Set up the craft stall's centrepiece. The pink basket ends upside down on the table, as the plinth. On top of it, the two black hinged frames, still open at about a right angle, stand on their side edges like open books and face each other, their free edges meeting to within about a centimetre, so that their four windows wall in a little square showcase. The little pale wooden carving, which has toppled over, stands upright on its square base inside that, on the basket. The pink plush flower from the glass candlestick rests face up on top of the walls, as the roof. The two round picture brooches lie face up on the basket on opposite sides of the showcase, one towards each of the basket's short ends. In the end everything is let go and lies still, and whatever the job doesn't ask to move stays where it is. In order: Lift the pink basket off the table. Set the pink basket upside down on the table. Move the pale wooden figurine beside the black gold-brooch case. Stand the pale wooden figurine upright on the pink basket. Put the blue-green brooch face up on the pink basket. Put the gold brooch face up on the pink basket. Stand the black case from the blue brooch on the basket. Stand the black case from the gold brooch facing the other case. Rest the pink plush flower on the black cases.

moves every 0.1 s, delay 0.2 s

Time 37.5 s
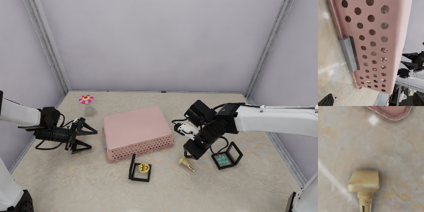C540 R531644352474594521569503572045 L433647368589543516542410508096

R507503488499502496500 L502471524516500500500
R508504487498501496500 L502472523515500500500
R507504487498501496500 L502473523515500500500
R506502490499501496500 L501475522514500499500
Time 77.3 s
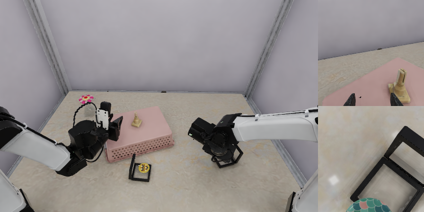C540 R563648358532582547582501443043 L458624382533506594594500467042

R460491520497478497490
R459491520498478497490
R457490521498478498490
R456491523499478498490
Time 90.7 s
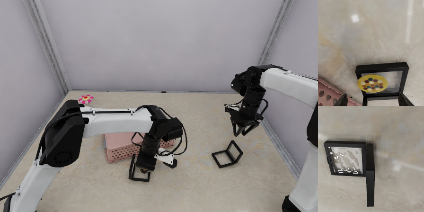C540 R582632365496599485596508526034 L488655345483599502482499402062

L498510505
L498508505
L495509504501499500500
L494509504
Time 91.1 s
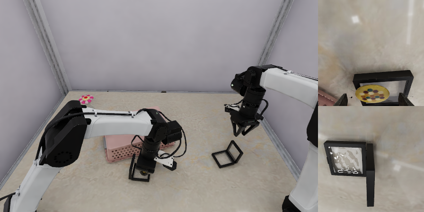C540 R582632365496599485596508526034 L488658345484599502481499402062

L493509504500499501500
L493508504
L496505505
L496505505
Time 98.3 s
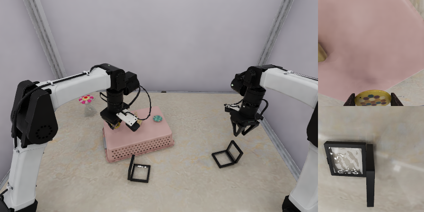C540 R581632365496599485596508526034 L456635380486599508450500413042

L493512503
L493510502
L493509499500500501490
L493508497
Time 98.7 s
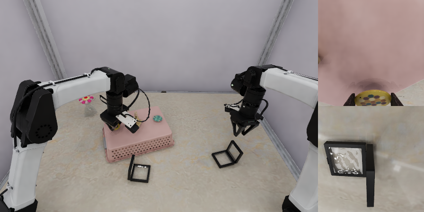C540 R581632365496599485596508526034 L455638381486599508450500413042

L493509496
L493507496
L494503497
L495501498
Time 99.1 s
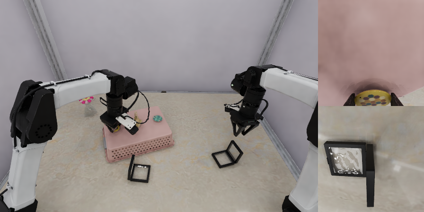C540 R581632365496599485596508526034 L454641381486599507450499413042

L494500498
L494500497
L494500497
L495500498
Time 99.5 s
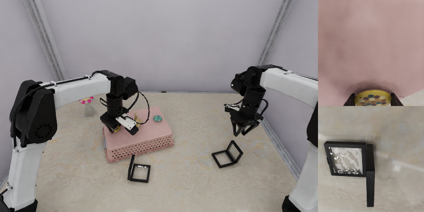C540 R581632365496599485596508526034 L454641381486599508450500413042

L497500499
hold
hold
hold
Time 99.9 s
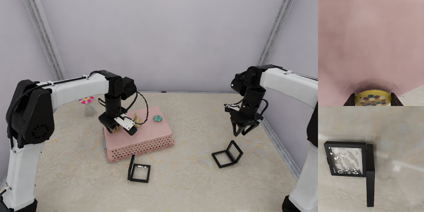C540 R581632365496599485596508526034 L453641381486599508450500413042

hold
hold
L500500500499500500517
L500500500499500500517
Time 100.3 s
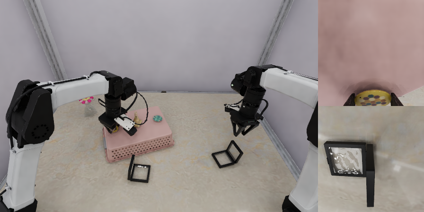C540 R581632365496599485596508526034 L453641381485599508450500413042

L500500500499500500515
hold
hold
hold
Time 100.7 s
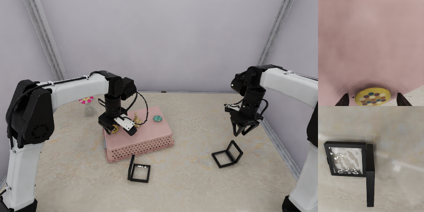C540 R581632365496599485596508526034 L452641381485599508450500413058

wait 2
L499494495497500501500
L497488491496500503500
L499482492496500502500
L500481492497500502500
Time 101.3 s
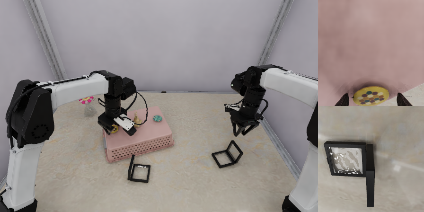C540 R581632365496599485596508526034 L452640380485599507450499413058

L504484497499500501500
L507489502501500499500
L512495503504494495500
L516500501507488491500
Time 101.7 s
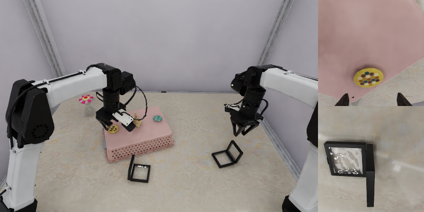C540 R581632365496599485596508526034 L452634380485599507450498413058

L519502494508482488500
L521501488510478484500
L523495482511476482476
L524492481513475480476
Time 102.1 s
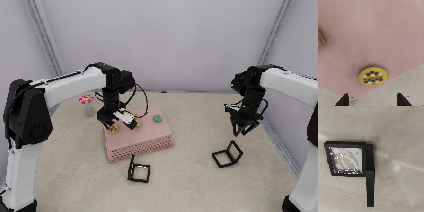C540 R581632365496599485596508526034 L453634380488599510458504409058

L524493481513474480483
L523496481512474480500
L523498482512473480500
L523499482512473480500
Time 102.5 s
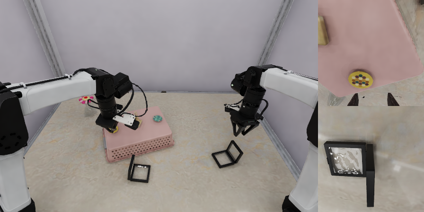C540 R581632365496599485596508526034 L455631372497598518479517404035

L522499482512473480500
L521498483513473480500
L519498485513472480500
L517498486514471481500
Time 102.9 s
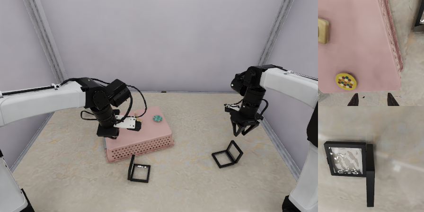C540 R581632365496599485596508526034 L458631364507596526503526404035

L517498486514471481500
L516498486514471481500
L515499486513471480500
L514499486514471480500
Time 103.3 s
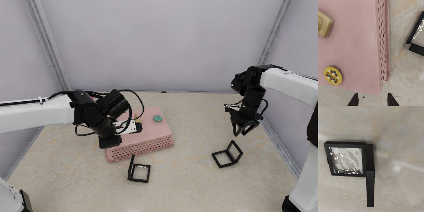C540 R581632365496599485596508526034 L461631356512592537528533410035

L513500486514470479500
L513500485514470479500
L512501485514469479500
L511501485514469479500
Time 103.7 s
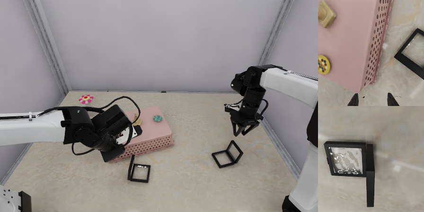C540 R581632365496599485596508526034 L464632348515586549551536421035

L509502484514469479500
L507504483514469479500
L506506482515469479500
L505508481515469480500
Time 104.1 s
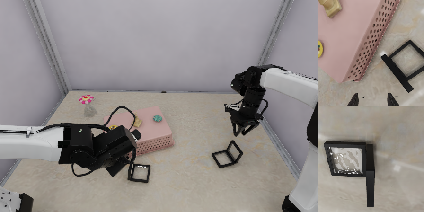C540 R581632365496599485596508526034 L467633340514579559571533438035

R498515503501500501500 L504514480515469482500
R497527506503500501500 L501516480514471484500
R498530506 L500511487512476486500
R498533500 L503508489512479486500
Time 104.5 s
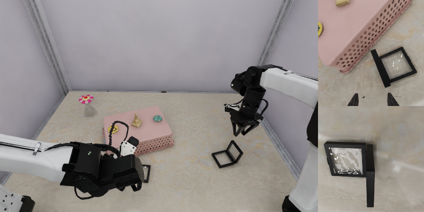C540 R581633366496599486596508526034 L470636332511571569588526460035

R497528499 L507504491511483486500
R497528495499500500500 L511504490511486487500
R497524495 L510505490509489489500
R498521495 L508503493509490491500
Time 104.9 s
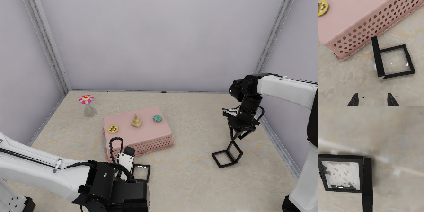C540 R581641366495599488596508526034 L471641327504566575595520477035

R498519494 L507501495508492492500
R498517493 L506500496508494493500
R498514493497500500500 L505501497507496495500
R498512492496500500500 L506502498507497497500
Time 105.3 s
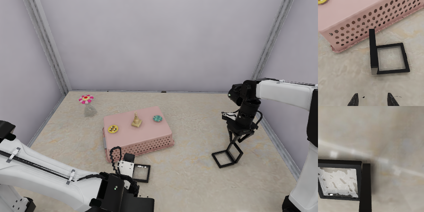C540 R581645366495599488596508526034 L473644324501564577598515486035

R499512490496500500500 L506504498507499498500
R499512489495500499500 L506503498506499499500
R499512489495500499500 L505501499506500499500
R499510491496500500500 L505499500506500498500
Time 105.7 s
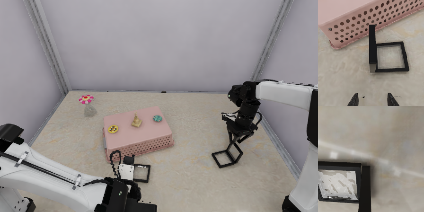C540 R581646366495599488596508526034 L473646322500563578599513489035

R499510491496500500500 L505498501506500498500
R498510491496500500500 L504497501506501498500
R498509492496500500500 L505497501506501499500
R498506495 L504497501506501499500
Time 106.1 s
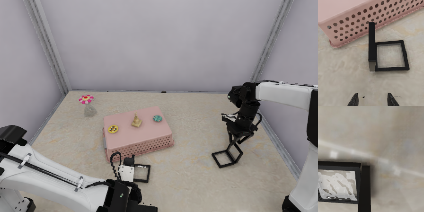C540 R582647365495599487596508526034 L473646322500563578599513490035

R497504498 L504498500505501499500
R497502498 L503498501504500499500
R498501499 L503498501
L502499501
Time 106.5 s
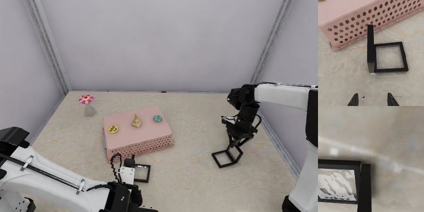C540 R581648364496599485596508526034 L474646322500560580598514489035

hold
hold
hold
hold
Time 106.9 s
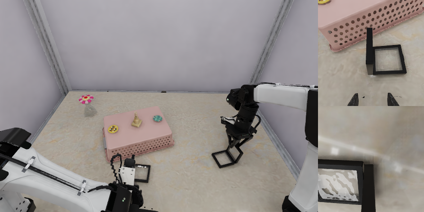C540 R581648364495599484596509526034 L475646323501558581599513490035

R501500500500500500466
R501500500500500500466
R501500500500500500481
R500500500500500500491
R501500500500500500491
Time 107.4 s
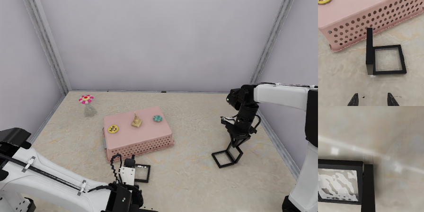C540 R581648364495599484596509526010 L475646323501558581599513490035

R501500500500500500491
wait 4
R502490495498500499491
R503480490496499498491
R496466498497499501491
R489452508499498503491
R480452524505498507491
R474462528507497509491
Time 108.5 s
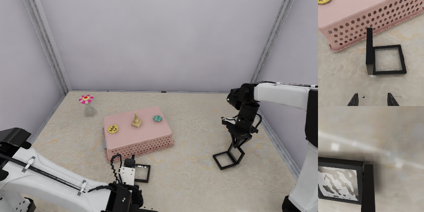C540 R581645363495598482596509526010 L475646323501558581599513490035

R471474526506496509491
R476482518504496507491
R473482522506495508491
R471480526509494509491
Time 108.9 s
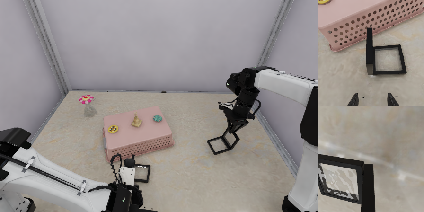C540 R575635373489599490595514527010 L475646323501558581599513490035

R466478533511494511491
R470481528510494510491
R468481528511493510491
R465481531513493511491
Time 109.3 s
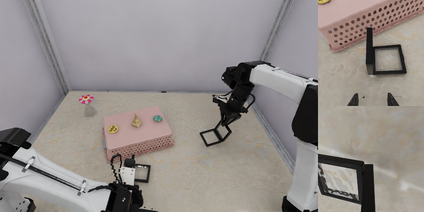C540 R569632380482598495593518531010 L475646322501558581599513490035

R459478537515492513491
R465480532514493511491
R463479532514492512491
R462478532515492512491
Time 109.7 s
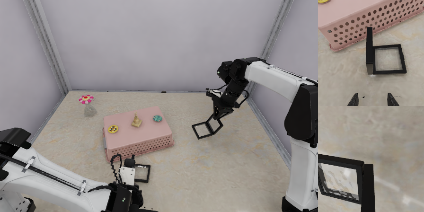C540 R561629387475597502590523536010 L475646322501559581599513490035

R455475537517490514491
R463478529515492512491
R461477528515491513491
R459475528516491513491
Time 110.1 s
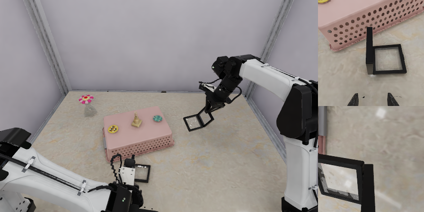C540 R553627395467594509586527543010 L475646322501559581599513490035

R455473532518490515491
R449471534519488516491
R447470532520487517491
R451469530520488516491
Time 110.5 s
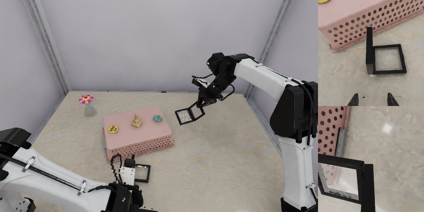C540 R544625401458589515581530550010 L475646322501559581599513490035

R450468527521488517491
R448465526522487518491
R452465525521488517491
R449463524522486518491
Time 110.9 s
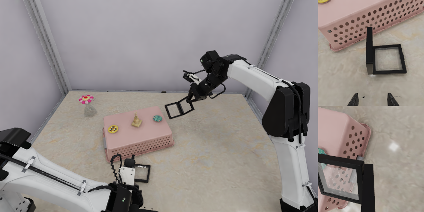C540 R533623407447582521573532560010 L475646322501559581599513490035

R447462522523485518491
R455464518521487516491
R452462515523486517491
R449461513524485519491
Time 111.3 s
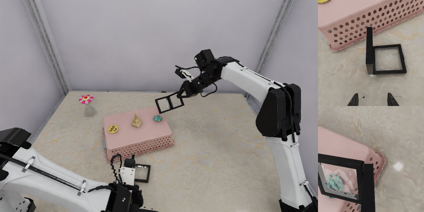C540 R522620413436573525564532570010 L475646322501559581599513490035

R445460511527483521491
R443463508527482522491
R445468502527481521491
R447470498527480521491
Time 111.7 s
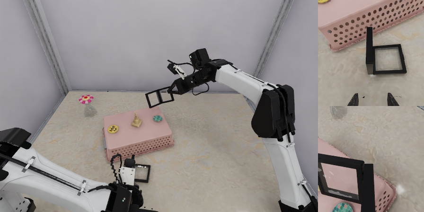C540 R510615416425560527552528581010 L475646322501559581599513490035

R451473494528480521491
R453473490528480521491
R457476485529480521491
R459477482530480521491
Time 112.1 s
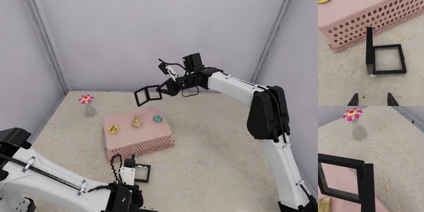C540 R497614415413543524535520591010 L475646322501559581599513490035

R464486476530480521491
R467494471529481520491
R476492477524485517491
R483498481519489513491
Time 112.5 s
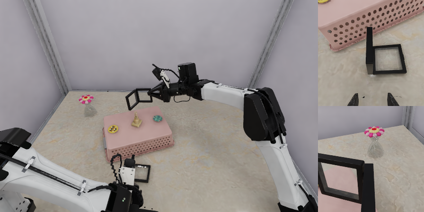C540 R488616410405527515518508598010 L475646322501559581599513490035

R490498485516493511491
R494503486513495509491
R494501488511495507491
R493496491511496507491
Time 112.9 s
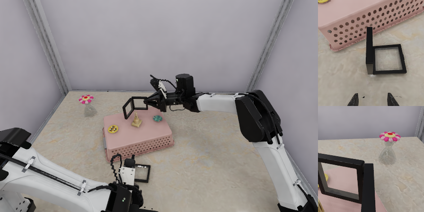C540 R484623405402519509509500600010 L475646322501559581599513490035

R493494492510496506491
R495497493509497505491
R495499493507497504491
R494498494507498504491
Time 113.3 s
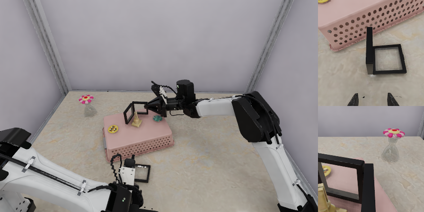C540 R485627403402517508507498600010 L475646322501559581599513490035

R494497494507498504491
R494496494507498504491
R494498494505498503491
R494500494504498502491
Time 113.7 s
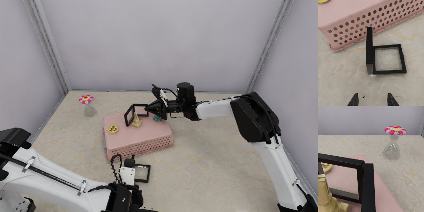C540 R485630402402516508507497600010 L475646322501559581599513490035

R494500494504498502491
R494500494503498501491
R494500494503498501491
R494500495503498501491
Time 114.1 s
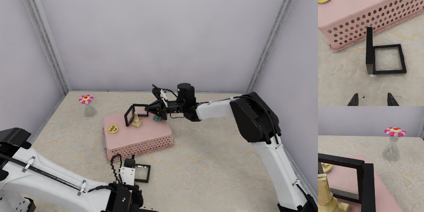C540 R485630402401515508507495600010 L475646322501559581599513490035

R494500495503498501491
R494500495503498501491
R494500495503498501491
R495500496502498501491
R497501498
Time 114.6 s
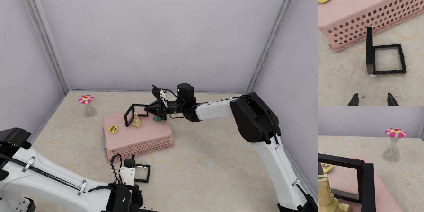C540 R485630402401515507507494600010 L475646322501559581599513490035

hold
hold
hold
hold
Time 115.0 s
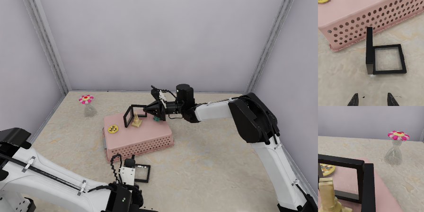C540 R483629401401513506505492600010 L475646322501559581599513490035

R501497504500508501491
R501494508501515502491
R502494505501523502491
R503493503500529502491
R505494501499525500491
R505496502498518499491
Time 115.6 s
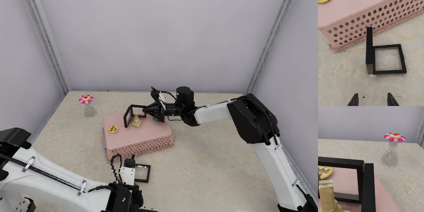C540 R483630400402511514513491599010 L475646322501559581599513490035

R505498502498511498491
R506499501497508498491
R507501498497507497491
R506501497497506497491
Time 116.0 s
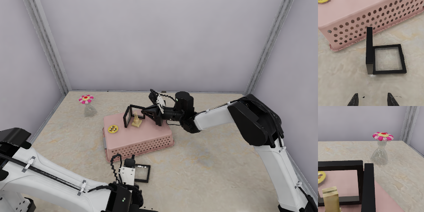C540 R482630398404510526525491596010 L475646322501559581599513490035

R506501498497505497491
R505501499497504497491
R505501499497504497491
R505501499497504497491
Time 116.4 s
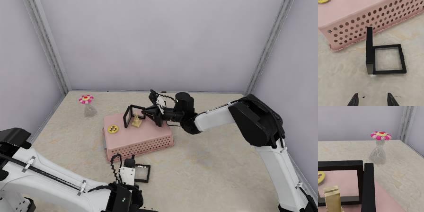C540 R482630398405511528527491596010 L475646322501559581599513490035

R505501499497504497491
R505501499497503497491
R503501500497502498491
R502502501
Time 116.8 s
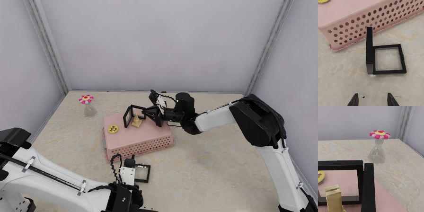C540 R483630397405512530529491595010 L475646322501559581599513490035

R501501501
hold
hold
R501501501500500500517
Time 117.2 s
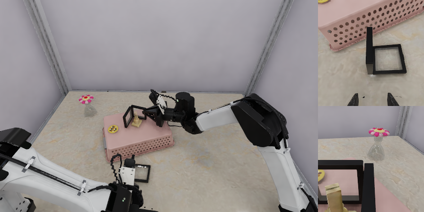C540 R483630397406514530530493595010 L475646322501559581599513490035

R501501501500500500517
R500500501500500500515
R498489503504500503500
R497482504506500505500
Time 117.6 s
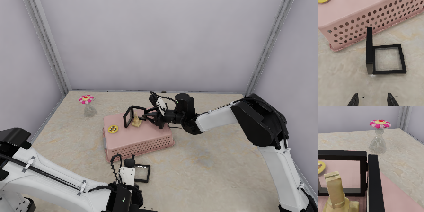C540 R484634396406519530530496595025 L475646322501559581599513490035

R497482504506500505500
R497482504506500505500
R497483504506500505500
R498486503505500504500
